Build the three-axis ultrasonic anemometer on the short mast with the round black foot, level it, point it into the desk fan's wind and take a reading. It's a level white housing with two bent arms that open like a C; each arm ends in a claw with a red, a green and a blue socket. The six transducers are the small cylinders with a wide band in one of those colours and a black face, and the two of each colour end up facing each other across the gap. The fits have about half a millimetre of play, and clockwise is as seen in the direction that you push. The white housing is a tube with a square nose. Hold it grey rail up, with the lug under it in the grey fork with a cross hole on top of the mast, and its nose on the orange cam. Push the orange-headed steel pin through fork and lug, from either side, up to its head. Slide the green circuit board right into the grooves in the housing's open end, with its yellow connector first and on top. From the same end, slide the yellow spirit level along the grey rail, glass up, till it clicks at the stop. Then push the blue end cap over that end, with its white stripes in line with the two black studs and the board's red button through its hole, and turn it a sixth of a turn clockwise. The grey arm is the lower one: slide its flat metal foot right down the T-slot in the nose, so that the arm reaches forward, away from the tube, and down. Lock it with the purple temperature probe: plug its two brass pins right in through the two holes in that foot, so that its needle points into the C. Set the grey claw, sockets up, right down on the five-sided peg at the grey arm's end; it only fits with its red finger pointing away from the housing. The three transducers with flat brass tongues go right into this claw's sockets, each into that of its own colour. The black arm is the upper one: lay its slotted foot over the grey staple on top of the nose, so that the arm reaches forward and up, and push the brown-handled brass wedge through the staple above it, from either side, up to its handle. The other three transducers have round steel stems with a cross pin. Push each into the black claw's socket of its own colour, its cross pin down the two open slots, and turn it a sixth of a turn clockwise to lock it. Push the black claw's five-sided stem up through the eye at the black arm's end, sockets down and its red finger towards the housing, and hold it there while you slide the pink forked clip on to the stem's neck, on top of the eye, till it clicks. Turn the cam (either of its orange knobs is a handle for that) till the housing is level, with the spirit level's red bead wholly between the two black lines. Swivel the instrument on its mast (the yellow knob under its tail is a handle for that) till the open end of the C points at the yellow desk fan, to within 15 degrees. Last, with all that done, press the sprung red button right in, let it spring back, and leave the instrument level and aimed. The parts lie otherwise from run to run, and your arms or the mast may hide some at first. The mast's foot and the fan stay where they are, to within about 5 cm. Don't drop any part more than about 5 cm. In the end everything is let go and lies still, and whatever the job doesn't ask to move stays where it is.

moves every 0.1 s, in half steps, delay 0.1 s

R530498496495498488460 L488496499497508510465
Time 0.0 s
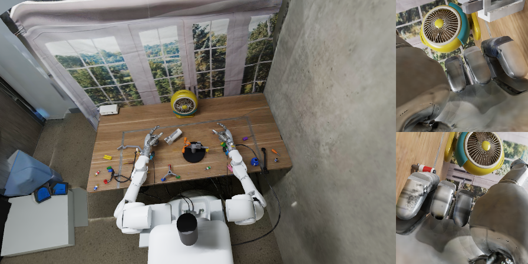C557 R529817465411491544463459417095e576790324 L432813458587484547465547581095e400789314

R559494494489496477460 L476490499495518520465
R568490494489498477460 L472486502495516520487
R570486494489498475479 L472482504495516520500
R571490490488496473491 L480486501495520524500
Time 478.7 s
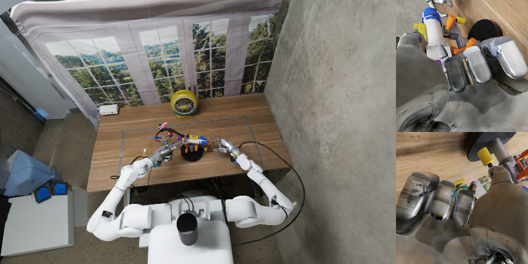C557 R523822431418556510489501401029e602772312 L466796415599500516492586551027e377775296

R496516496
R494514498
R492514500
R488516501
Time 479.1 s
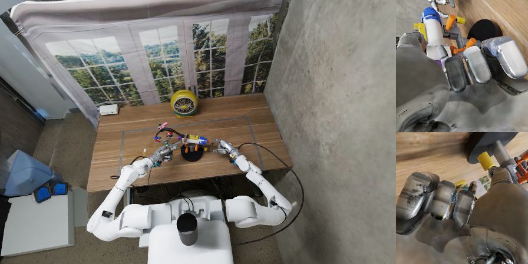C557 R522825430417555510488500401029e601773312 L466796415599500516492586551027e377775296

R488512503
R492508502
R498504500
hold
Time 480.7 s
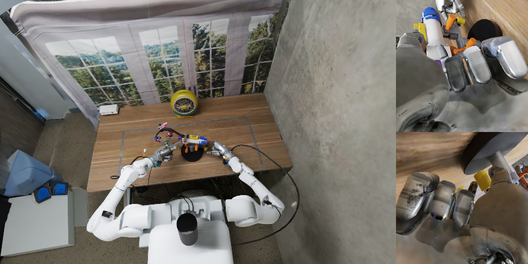C557 R512832431418556510487500401024e594780315 L466796415599500516492586551027e377775296

R500500502500500498484
R500500502500500498484
R500502500500500500484
R497502488
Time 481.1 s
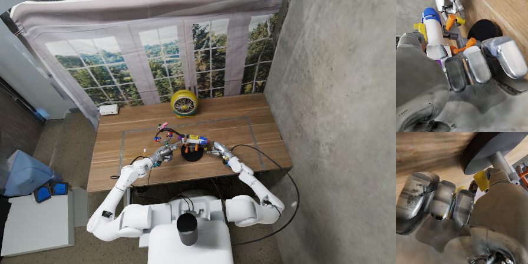C557 R511832431418556510487500401019e594780314 L466796415599500516492586551027e377775296

R495502478
R490502467
R488502463
R486500463
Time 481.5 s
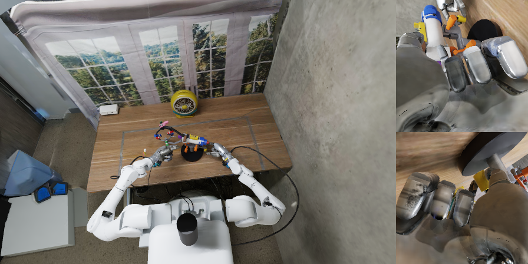C557 R511832428418556512486500401019e595780312 L466796415599500516492586551027e377775296

R484502463
R480502465
R478502465
R476502464
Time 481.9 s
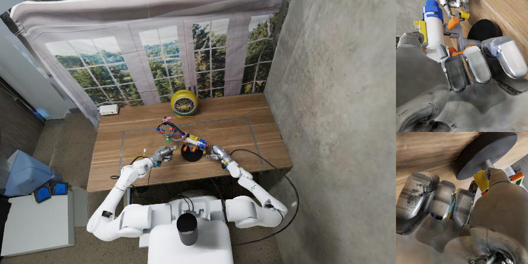C557 R509832423418556512486500401019e596779309 L466796415599500516492586551027e377775296

R472502462
R468502464
R466502464
R464502466
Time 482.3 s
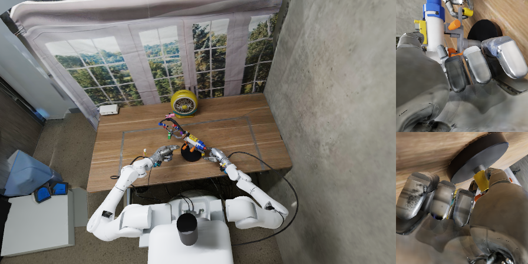C557 R506832419418556512486501401019e597779306 L466796415599500516492586551027e377775296

R462502466
R458502467
R458502469
R460502473
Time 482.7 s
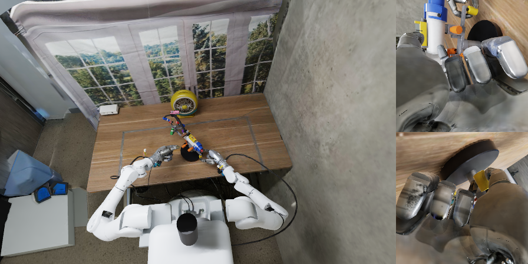C557 R501832415418556512486501401019e596780304 L466796415599500516492586551027e377775296

R461502478
R465502482
R471502486
R477502489
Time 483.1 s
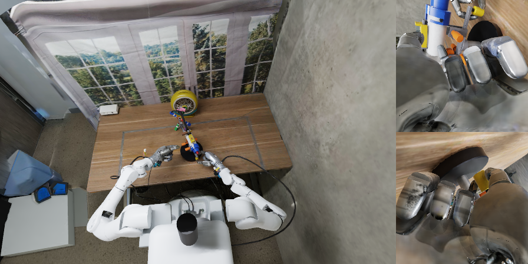C557 R495832411418556511487501401019e594781303 L466796415599500516492586551027e377775296

R484502493
R486502495
R484502495
R480502495
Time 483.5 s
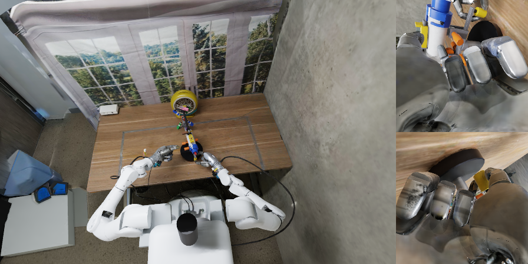C557 R492832411418556511487500401019e593782303 L466796415599500516492586551027e377775296

R480502495
R488502497
R494502498
hold
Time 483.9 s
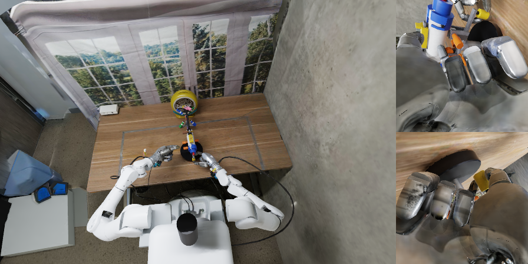C557 R490832410418556511487500401019e592783303 L466796415599500516492586551027e377775296

hold
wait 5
R498502498500500500516
R498502498500500500516
R498502498500500500513
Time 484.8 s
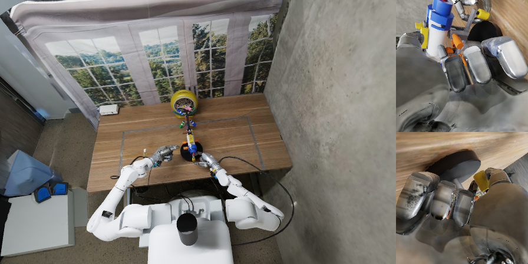C557 R489832410418556511487500401023e592783303 L466796415599500516492586551027e377775296

hold
hold
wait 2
R514500499
R528498498
